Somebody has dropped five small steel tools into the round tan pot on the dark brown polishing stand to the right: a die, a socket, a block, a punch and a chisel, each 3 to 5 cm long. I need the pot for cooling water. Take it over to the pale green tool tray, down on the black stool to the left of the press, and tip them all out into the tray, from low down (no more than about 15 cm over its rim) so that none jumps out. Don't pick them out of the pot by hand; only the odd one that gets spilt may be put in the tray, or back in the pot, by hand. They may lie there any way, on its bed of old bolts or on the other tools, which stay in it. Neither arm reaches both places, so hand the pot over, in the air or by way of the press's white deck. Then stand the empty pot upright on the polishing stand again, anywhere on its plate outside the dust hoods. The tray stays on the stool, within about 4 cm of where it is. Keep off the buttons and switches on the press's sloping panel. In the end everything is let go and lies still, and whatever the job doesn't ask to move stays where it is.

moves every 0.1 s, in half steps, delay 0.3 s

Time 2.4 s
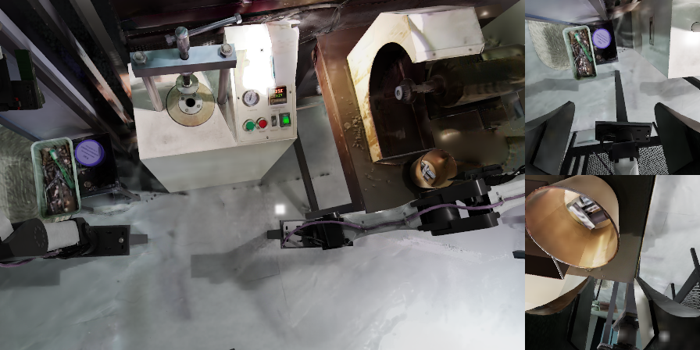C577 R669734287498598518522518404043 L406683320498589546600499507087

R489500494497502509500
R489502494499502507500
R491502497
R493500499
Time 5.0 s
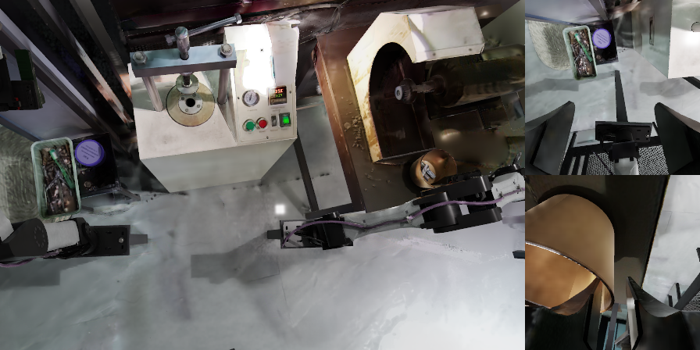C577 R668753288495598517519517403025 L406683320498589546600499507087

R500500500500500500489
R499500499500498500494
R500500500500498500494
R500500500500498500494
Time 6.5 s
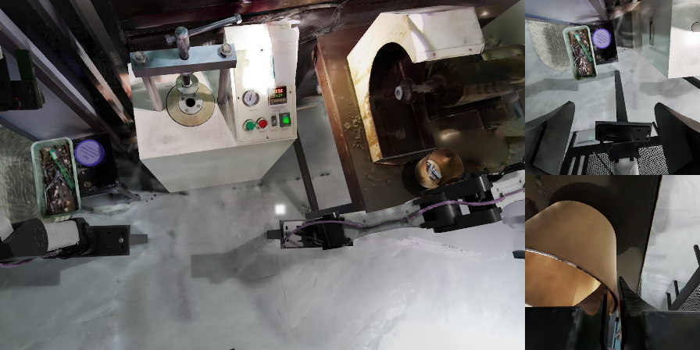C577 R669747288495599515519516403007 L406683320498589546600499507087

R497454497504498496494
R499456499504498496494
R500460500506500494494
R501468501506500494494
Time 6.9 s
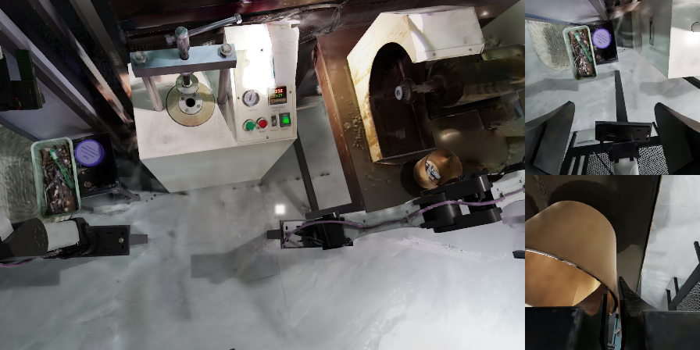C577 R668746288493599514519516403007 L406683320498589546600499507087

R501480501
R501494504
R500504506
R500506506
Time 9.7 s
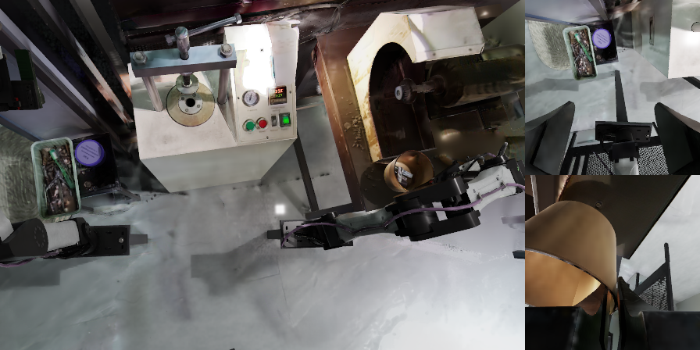C577 R637736285486598513561519423007 L406684320498589546600499507087

R347506508496420496494 L571522450520518503492
R350508508494422494494 L583528447523518500495
R354510503494426494494 L597540438524520498490
R357510501494428494494 L607548436524522498493
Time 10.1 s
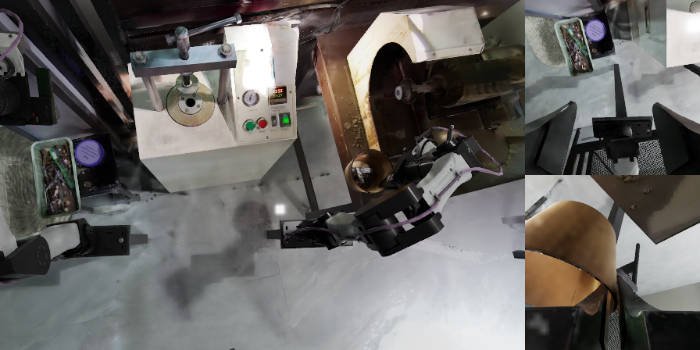C577 R610735289483598508588519457007 L415691313502590545600499497081

R363512498494434494494 L615550433527522498490
R367512499494438494494 L618550436528520497493
R371514498494442494494 L619548440528516494490
R376514499497442494494 L621546445527510493494
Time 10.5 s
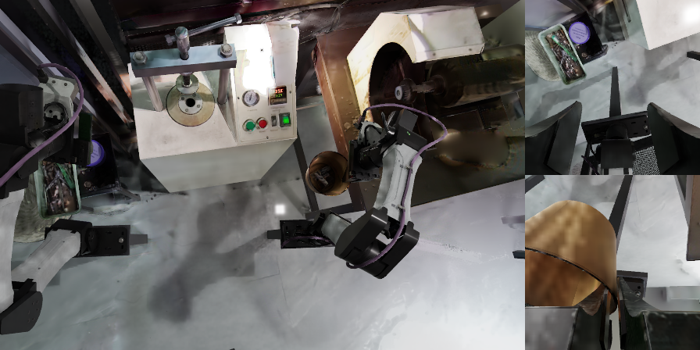C577 R587736292482598502598518498007 L430699300510587548598501479071

R375516496497444494494 L624540450527506490492
R373518496496446493494 L629538453528504488495
R367518496497446494494 L635538456527504487492
R359512502503446497494 L644538456527506484495
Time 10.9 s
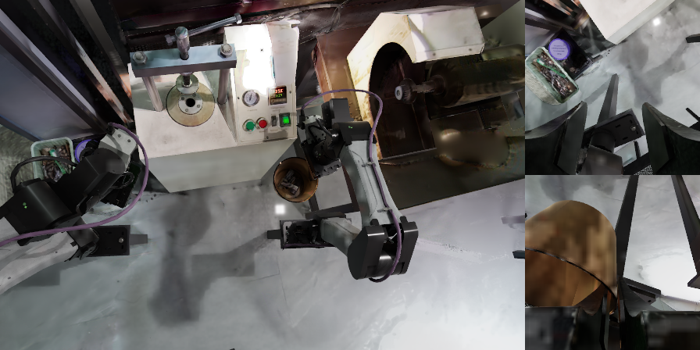C577 R561737292484598493588518544007 L454711283524582552587506451058

R353510496504448499494 L646534456525510483493
R350512491504448499494 L652532453525514480495
R360514484504454499494 L642524454522516480494
R371514481504458499494 L635520456520518480500
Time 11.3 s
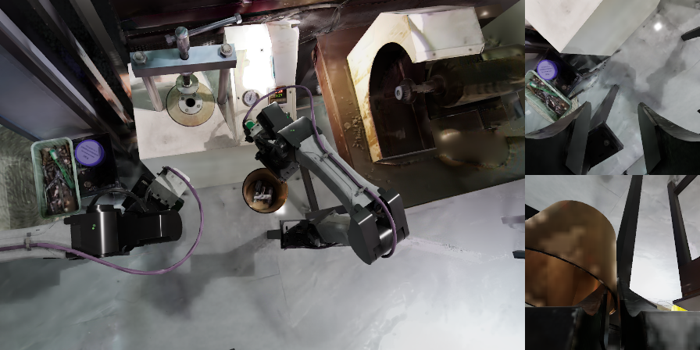C577 R541740290489598486570518570007 L473719274529578555579513440050

R392512482503466497494 L621508464517516480500
R406510484503470497494 L614496466514516480500
R429510487503478497494 L599484473512514481500
R445508488503480494494 L583482478511512483500
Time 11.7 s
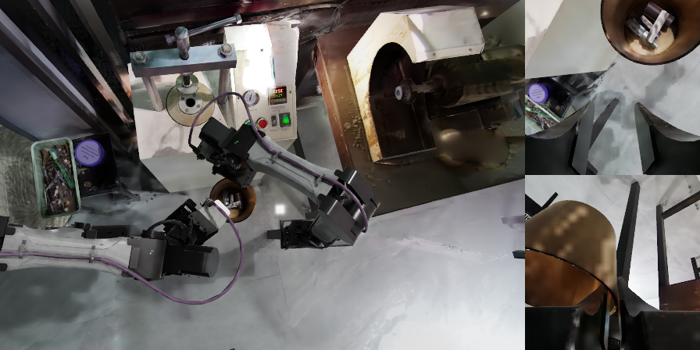C577 R518742286492598484545518587007 L492729264536573557570519432044

R470506493501488493494 L556480488510508487500
R489506497501492493494 L537478497508504489500
R507504498500496492494 L524476501507502490500
R510504498500496492494 L521476501506500491500
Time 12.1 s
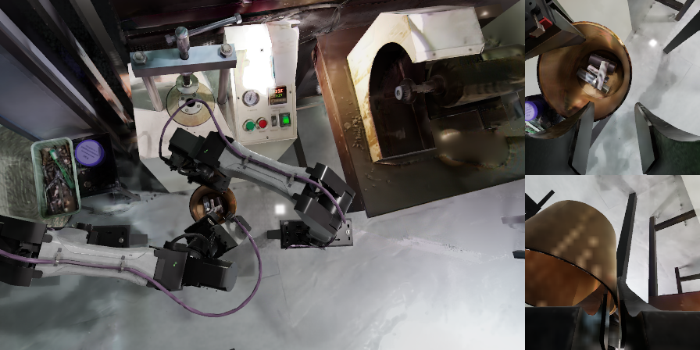C577 R504743284493598484533517593007 L505732259544570557566518427044

R510504498500496492494 L518478501507500493500
R510504498500496492494 L517478503506500494500
R508504500501498493494 L514482503506500494500
R506502500501498493494 L509490503
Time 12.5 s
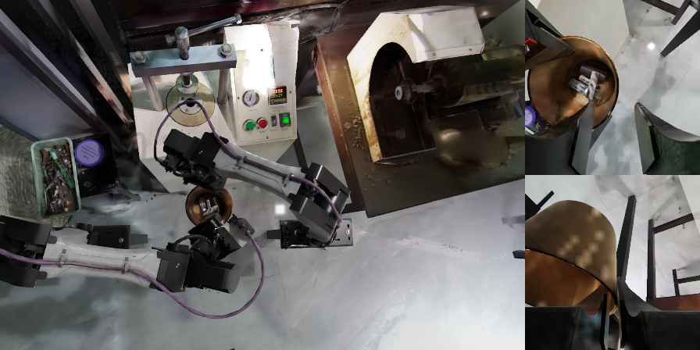C577 R504743284493598484533517593007 L506731259546568557565518426044

R504500501 L503496500
R504500501
R504500501
R504500501
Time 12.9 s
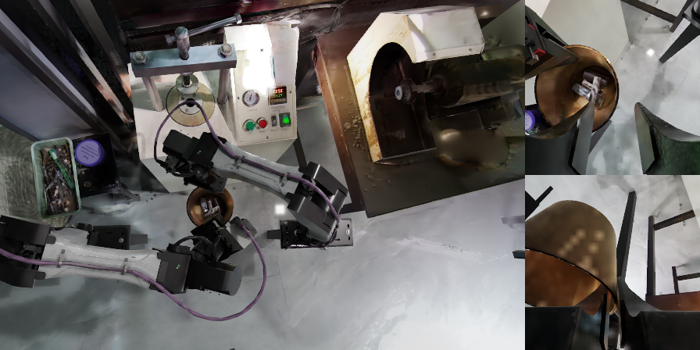C577 R504743284495598483532517593007 L508729259547566559566518427044

hold
hold
hold
hold
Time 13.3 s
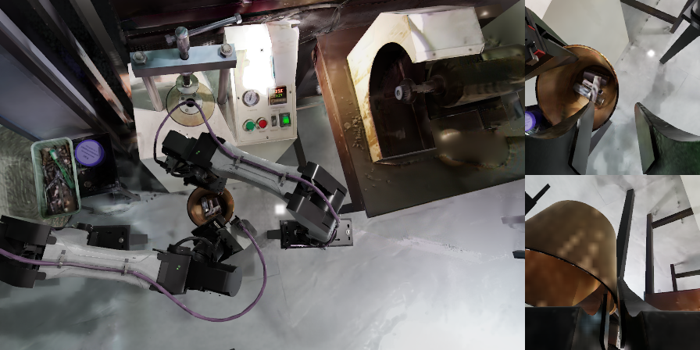C577 R505743284497599484532516593007 L508729259548565559566518427044

L503512506
L504522510
L512544520
L513562530
L510580538
L512586539
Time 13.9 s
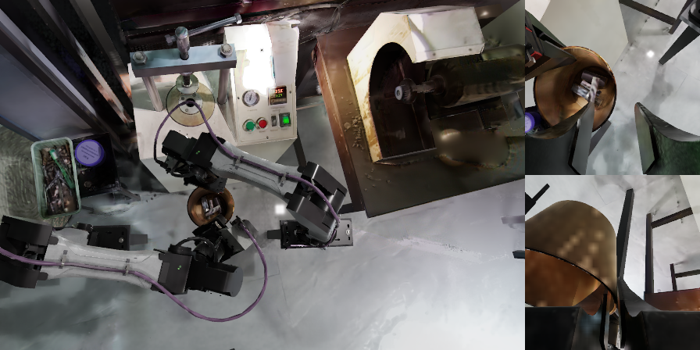C577 R505743284497599484532516593007 L510729259549565559566517426044

L513570527494504500500
L513556518493504499500
L509536508493504496500
L503526503493504499500
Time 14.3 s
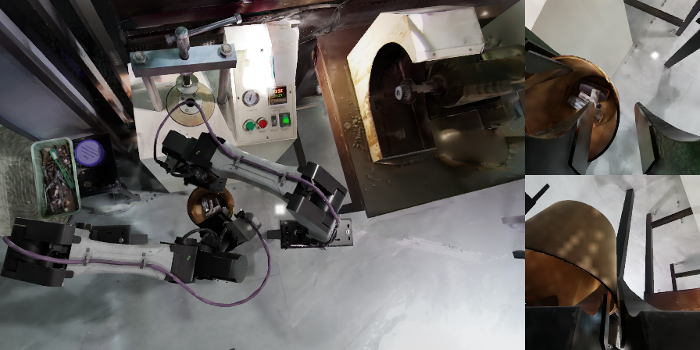C577 R505743284497599484532516593007 L511739265546564561567520428044

L494524500494504500481
L492524500494502503481
L487524502493502504488
L487524502494502506500
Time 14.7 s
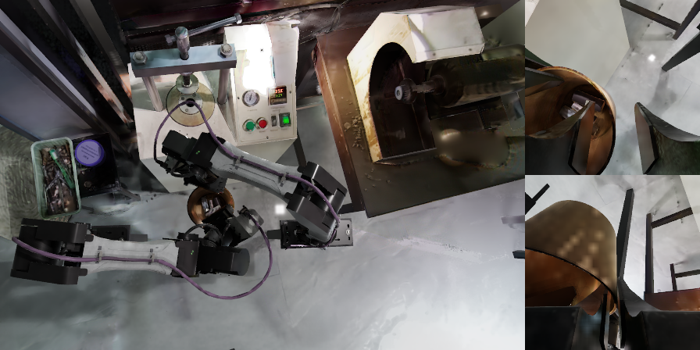C577 R505743284497599484532516593007 L514742266549563560567518427037

L487522502496502504500
L493514499
L499506499499502501476
L501500501500500500476
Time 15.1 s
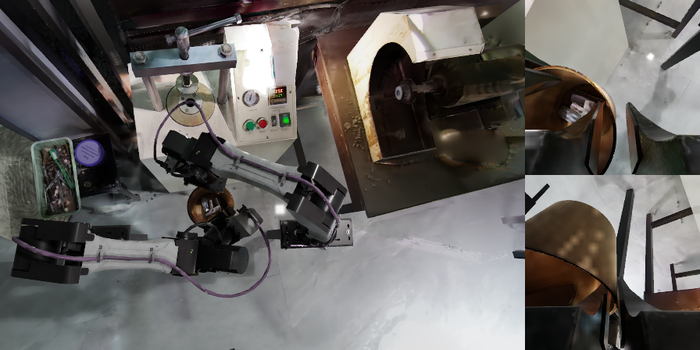C577 R505743284497599484532516593007 L513743267548565559566517427025

L501498501499500499488
L496496504503496500493
L496496504503496500493
L496496504503496500493
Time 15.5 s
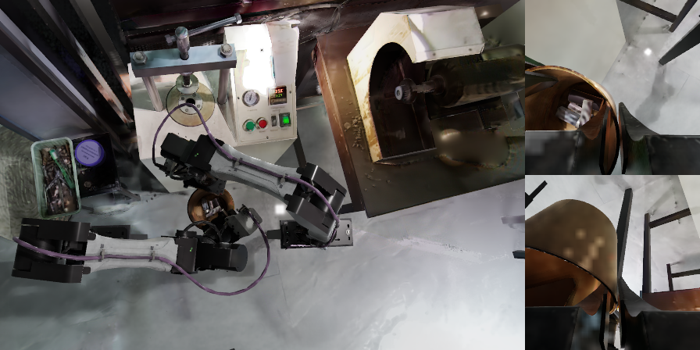C577 R504743283497599485529515594008 L513745266549567556564516425009

L496496504
L496496504
L497496506
L497496506
L497496506
L497496503
L497496503
L497496506
L497496506
L499496504
L500496503
L500496506
L501494504
L501494504
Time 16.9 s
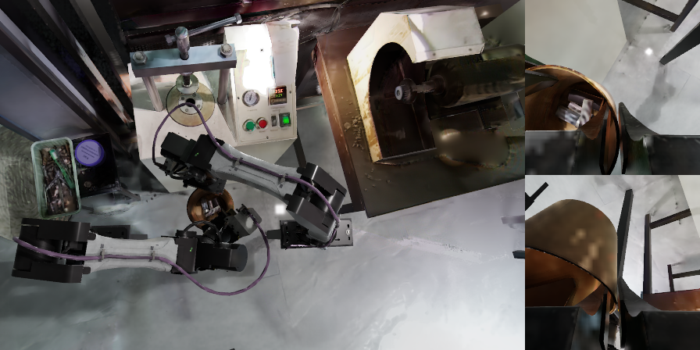C577 R504744283497599485530516594008 L513745266548567557565516426009

L501494501
L503494503
L503494503
R503500500500502500533 L501494504
R503500500500502500533 L501494504
R503500500501498499525 L503498500
R496498493501488501500 L511502489496510499493
R494498494503486503500 L514502483493510499493
R494498494503488503500 L514502483493510499493
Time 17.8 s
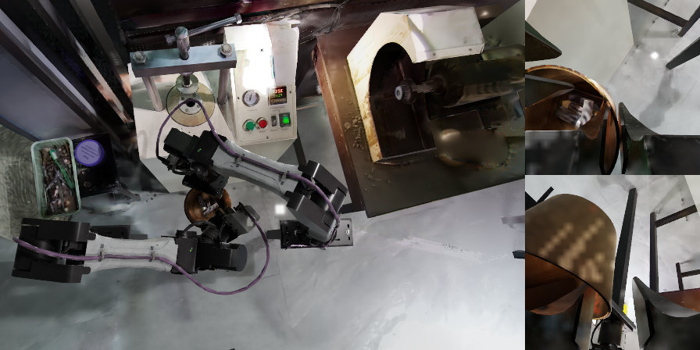C577 R505744285496599483537517591039 L511744269545564562569520430009

R496498499503488503500 L513502484493510499493
R499482504503492503500 L513504487493510499493
R499468510503494503500 L511504491496508499493
R505442521 L510504493497506497493
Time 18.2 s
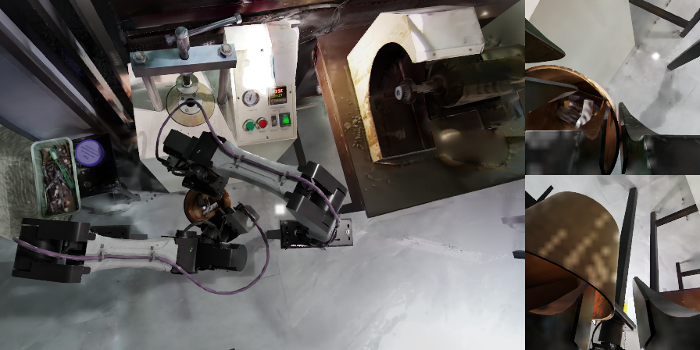C577 R505744283497599483535517592039 L511745268545565562568519430009

R508420535 L504506496
R529414553503502503500 L486508495497498500493
R556420563 L469510495
R598440554500510497500 L443510501496488504493
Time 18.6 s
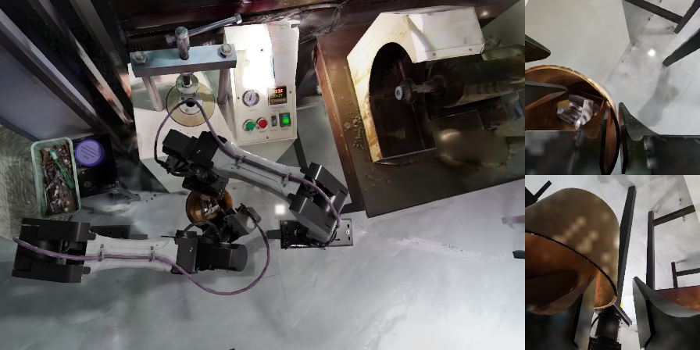C577 R505740284497599483531517593039 L512745267547566558566517427009

R624456539499514496500 L421510504493482504493
R639470512497516497500 L398500513493470504493
R643480491497518497500 L384496521493460504493
R616490484497514497500 L368494539494446506493
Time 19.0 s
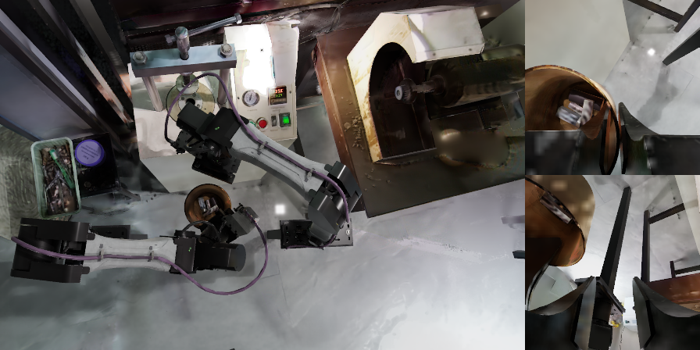C577 R516727294493599485537517591039 L509746267546567558567517428009

R586492486497510497500 L354494553496436507493
R547500495 L347494571497424509493
R524504498 L346494584500416508493
R511506500 L347498586502412510493
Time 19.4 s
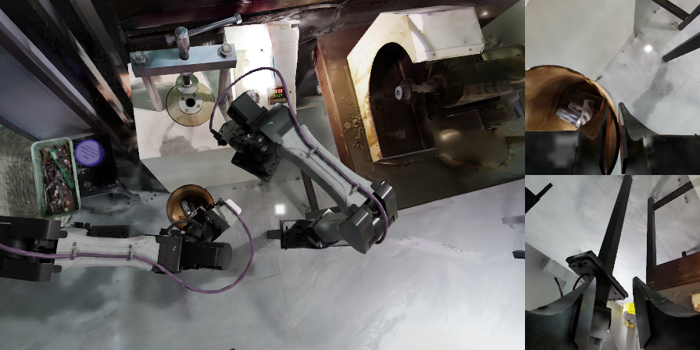C577 R536723292491599486546517587039 L497743269537570561579510440009

R507506501 L350498580503410508493
R507506501 L350496574502410507493
R507506501 L351492567501412504493
R506504500 L354492559500412503493
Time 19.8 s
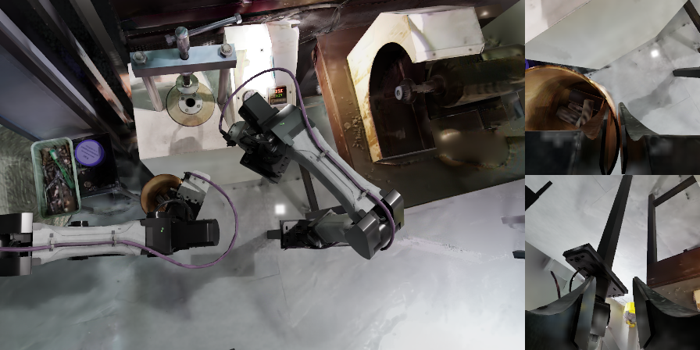C577 R538723292491599485546517587039 L483741280515572568595507471009

R504504501 L354494550499414504493
L351500542497416506493
L351502533496418504493
L353504525494418503493
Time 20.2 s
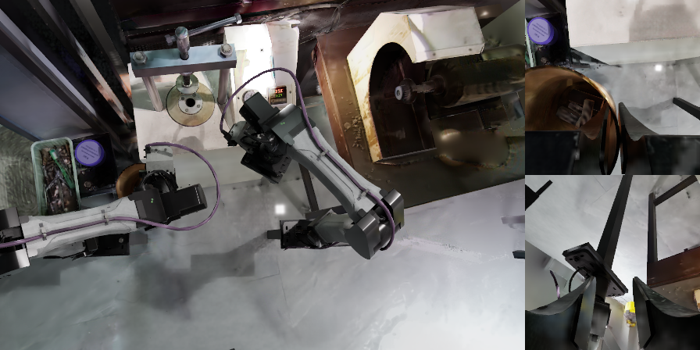C577 R539724292491598485546517587039 L466741292487574566599504516009

L356508516490420502493
L360518506486420500493
L367524502484422496493
L374534497484424493493
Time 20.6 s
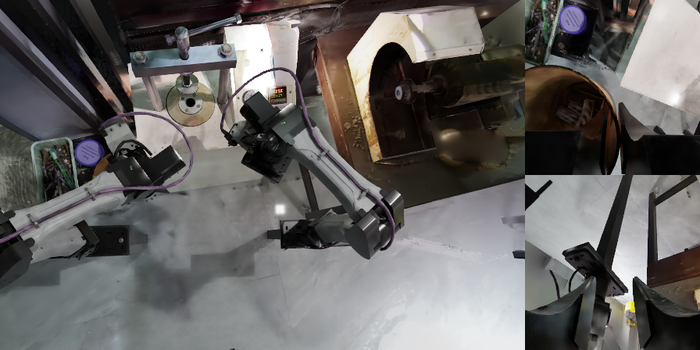C577 R539723292491598485547518587039 L445741305460575553579499561009

L383544495486424489493
L392554496488426483493
L401562501494426477493
L405572500498428473493
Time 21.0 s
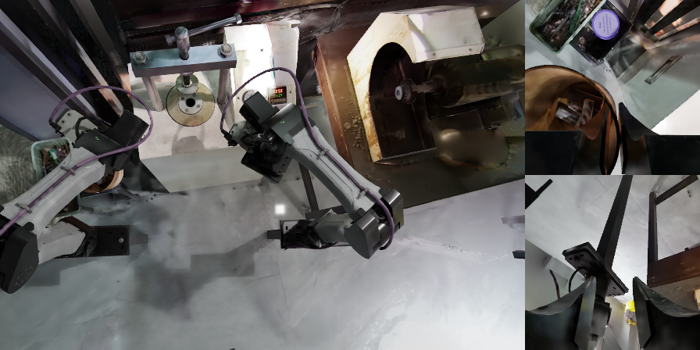C577 R539724292492598484547518587039 L424744309445578529547499589009

L411580500502428472493
L415586498505428469493
L418592495505428466493
L422594497507428465493
